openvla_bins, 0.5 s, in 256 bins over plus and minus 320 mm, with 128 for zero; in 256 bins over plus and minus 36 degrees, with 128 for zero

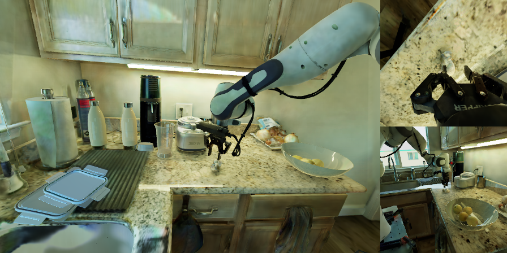R 120 144 743, -10 94 32, -77 -27 57, 45. Camera 427, 7 -95 -31

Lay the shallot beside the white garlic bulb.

174 121 155 143 111 128 137
